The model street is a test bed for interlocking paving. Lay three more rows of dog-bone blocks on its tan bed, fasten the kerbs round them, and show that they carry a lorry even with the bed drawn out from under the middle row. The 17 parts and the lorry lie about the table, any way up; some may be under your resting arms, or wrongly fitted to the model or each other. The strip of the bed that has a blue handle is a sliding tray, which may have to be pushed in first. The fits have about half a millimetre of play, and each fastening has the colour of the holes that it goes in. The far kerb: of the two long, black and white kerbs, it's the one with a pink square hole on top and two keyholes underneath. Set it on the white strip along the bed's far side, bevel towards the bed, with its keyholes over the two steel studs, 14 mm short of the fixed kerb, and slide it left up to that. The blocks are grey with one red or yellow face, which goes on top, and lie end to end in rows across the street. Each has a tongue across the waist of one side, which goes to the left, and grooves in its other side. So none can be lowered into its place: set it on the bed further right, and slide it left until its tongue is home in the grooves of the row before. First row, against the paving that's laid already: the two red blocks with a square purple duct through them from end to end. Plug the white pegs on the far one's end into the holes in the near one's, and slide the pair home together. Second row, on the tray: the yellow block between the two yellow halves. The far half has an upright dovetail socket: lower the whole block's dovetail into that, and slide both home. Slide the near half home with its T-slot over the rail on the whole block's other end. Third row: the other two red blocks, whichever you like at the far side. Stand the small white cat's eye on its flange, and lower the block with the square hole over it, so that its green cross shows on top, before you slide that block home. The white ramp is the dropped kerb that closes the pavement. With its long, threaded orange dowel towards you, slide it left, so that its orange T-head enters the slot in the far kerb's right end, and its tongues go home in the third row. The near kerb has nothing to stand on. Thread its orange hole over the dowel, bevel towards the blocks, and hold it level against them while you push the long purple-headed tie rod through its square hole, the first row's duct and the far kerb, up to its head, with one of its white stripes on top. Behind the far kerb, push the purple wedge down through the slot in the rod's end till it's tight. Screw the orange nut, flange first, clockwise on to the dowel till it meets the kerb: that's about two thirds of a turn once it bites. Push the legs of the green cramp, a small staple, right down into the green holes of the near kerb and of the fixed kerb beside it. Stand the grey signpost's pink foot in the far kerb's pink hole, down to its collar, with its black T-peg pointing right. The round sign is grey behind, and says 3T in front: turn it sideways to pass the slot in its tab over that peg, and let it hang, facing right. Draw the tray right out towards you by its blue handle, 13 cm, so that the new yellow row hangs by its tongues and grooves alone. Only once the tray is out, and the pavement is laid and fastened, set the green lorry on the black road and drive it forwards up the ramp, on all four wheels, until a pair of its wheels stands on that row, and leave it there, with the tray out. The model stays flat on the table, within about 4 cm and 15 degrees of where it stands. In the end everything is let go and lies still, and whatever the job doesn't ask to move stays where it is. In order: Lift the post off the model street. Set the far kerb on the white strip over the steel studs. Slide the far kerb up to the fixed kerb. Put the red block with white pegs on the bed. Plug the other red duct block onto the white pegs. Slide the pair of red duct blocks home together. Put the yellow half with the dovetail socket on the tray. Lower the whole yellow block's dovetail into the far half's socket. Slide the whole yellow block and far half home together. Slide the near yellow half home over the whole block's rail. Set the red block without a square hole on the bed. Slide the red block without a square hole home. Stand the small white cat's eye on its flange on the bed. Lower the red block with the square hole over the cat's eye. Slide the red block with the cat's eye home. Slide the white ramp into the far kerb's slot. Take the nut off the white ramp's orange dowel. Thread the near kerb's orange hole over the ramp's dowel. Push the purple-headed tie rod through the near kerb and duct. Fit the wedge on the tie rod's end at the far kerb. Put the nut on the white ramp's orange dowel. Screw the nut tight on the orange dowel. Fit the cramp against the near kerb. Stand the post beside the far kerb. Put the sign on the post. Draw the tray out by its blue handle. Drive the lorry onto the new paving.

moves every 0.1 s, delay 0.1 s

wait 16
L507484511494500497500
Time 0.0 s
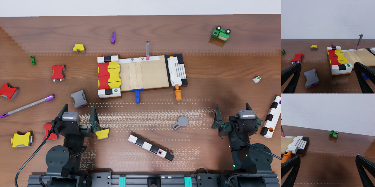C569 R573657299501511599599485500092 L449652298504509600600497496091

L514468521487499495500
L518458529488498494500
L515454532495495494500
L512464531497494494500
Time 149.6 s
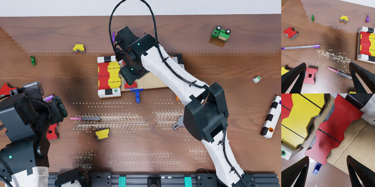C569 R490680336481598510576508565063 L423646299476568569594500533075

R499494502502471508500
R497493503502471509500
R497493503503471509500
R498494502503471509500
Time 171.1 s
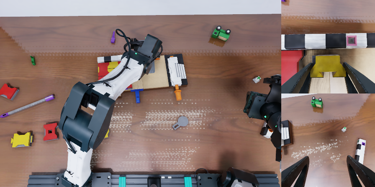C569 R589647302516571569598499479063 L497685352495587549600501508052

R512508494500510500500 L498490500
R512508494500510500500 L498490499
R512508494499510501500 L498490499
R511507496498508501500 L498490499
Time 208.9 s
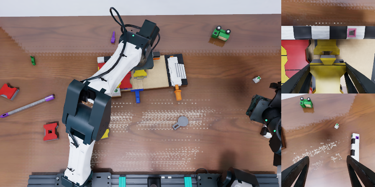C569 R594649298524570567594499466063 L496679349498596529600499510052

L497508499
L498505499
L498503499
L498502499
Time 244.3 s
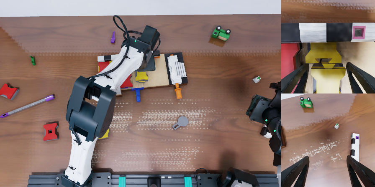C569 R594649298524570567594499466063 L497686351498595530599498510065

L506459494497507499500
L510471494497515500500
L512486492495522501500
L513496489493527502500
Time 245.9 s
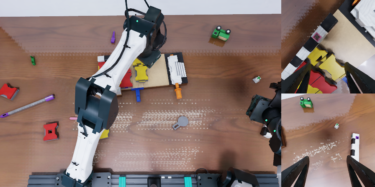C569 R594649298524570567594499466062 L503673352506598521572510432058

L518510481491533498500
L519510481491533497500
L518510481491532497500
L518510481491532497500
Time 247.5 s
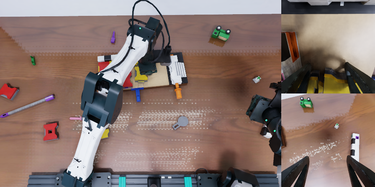C569 R594649298524570567594499466062 L506689349513599507511506401058

L493495483494503496500
L496495483494502496500
L497495484494502496500
L497495484495502496500
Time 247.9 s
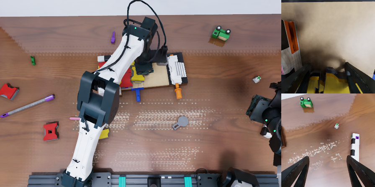C569 R594649298524570567594499466062 L503689349513599507511505401058

L497495484495503496500
L496495484494502496500
L495495484494502496500
L494495484494502497500
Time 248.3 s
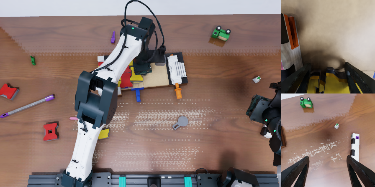C569 R594649298524570567594499466062 L502689349514599507511505401058

L495495484494502497500
L496496484494501498500
L496496484494501498500
L496496484494501498500
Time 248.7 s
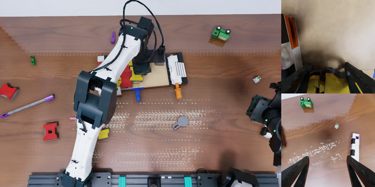C569 R594649298524570567594499466062 L502689349516599506510505401058

L496496484494501498500
L496496484494501498500
L496496484494501498500
L496496484494501498500
L496496488495500499500
L496497491497499500500
L496499495
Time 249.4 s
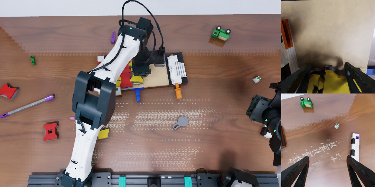C569 R594649298524570567594499466062 L502688346518598503508502400058

L496500497
L496501498
L497502499
L497502499
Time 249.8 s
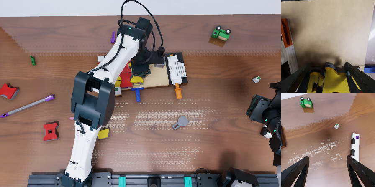C569 R594649298524570567594499466062 L502687346519598503508502400058

L497502499
L497502499
L497502499
L497502499
L497502499
L497502499
L497502499
L501495499
L504489500
L505481502499499500500
L508479507
L506481511502500498500
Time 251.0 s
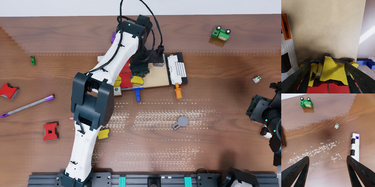C569 R594649298524570567594499466062 L499682344515599501510499400058

L504485510502501497500
L498497507500502497500
L494505506500502497500
L498506504500504496500
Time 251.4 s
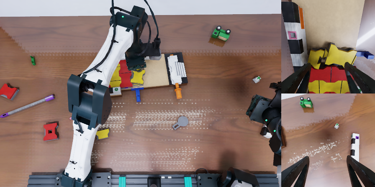C569 R594649298524570567594499466062 L495675347514599503514501401058

L501508500500505496500
L505505500501506496500
L506502500502506496500
L508496502503506495500
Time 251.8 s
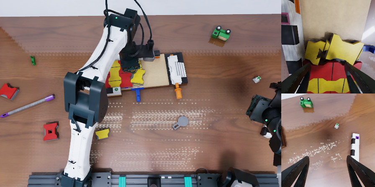C569 R594649298524570567594499466062 L490680346513599499515497401058

L511496503504505495500
L514497503504505495500
L515499502504505495500
L515499502504505495500
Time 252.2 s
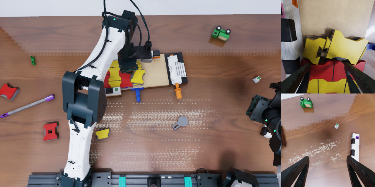C569 R594649298524570567594499466062 L488682346513599499515497401058

L515496502504505495500
L516492502504505495500
L516490503504505495500
L516490504504505495500
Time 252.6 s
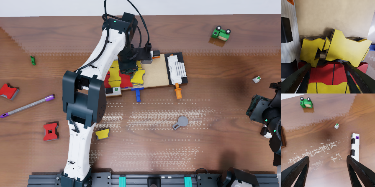C569 R594649298524570567594499466062 L488683346513599499515497401058

L516491504504505495500
L516491504504505495500
L516491503504505495500
L516491503504505495500
L516491503504505495500
L516491503504505495500
L516491503504505495500
L515492502503505495500
L513494500501504496500
L510496500501503497500
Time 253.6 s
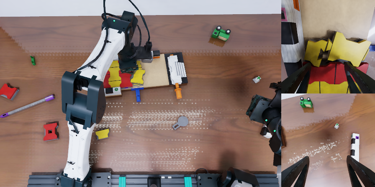C569 R594649298524570567594499466062 L489682347515599501513499401058

L509497500501502497500
L509497500
L509497500
L508498500
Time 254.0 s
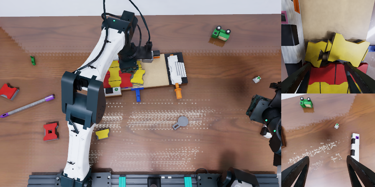C569 R594649298524570567594499466062 L489682347516599501512500401058

L508498500
L508498500
L508498500
L508498500
L507498500
L506498500
L504498501
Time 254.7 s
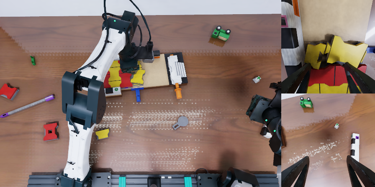C569 R594649298524570567594499466062 L491681347517599501511499401058

L501499501
L500499502
L500499502
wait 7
L503502500
L506505499
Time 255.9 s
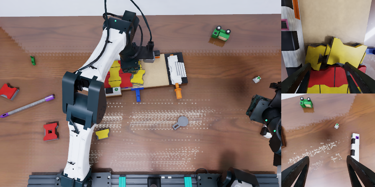C569 R594649298524570567594499466062 L491681347518598502511500401058

L507506498
L505509495
L503512495
L501512494497499501500
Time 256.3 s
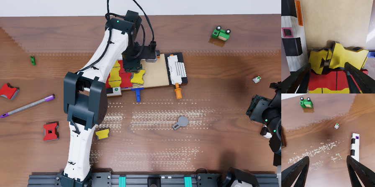C569 R594649298524570567594499466062 L494681348519598504509503400058

L499515492496499502500
L499517493496499502500
L498517492496499502500
L497516492496499502500
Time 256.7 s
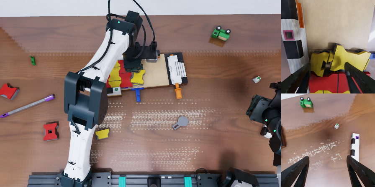C569 R594649298524570567594499466062 L495682349519598505508504400058

L497515491495499502500
L497512492496499502500
L497512493496499502500
L497512493496499502500
L497512493496499502500
L497512493496498502500
L497512492496498502500
L497511493496499502500
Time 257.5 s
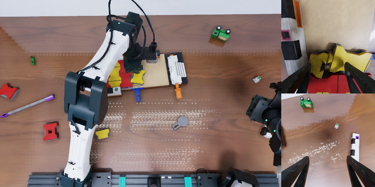C569 R594649298524570567594499466062 L494683348519598505508503400058

L498510494497499502500
L498509495497499501500
L498509495497499501500
L498509495497499501500
L498509495497499501500
L498509495497499501500
